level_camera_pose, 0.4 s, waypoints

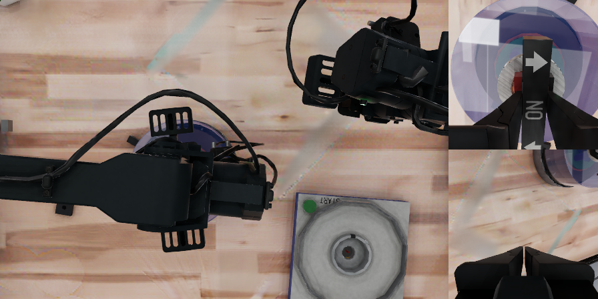R 153 617 69, -32 94 9, -94 -33 13, 0. L -59 688 -38, 0 100 0, 10 0 -100, 18. Camera 856, 0 100 0, 100 0 0
R538654267468594509406467513000 L485672241500600500510500400018

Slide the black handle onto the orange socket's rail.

L485672241500600500510500400039
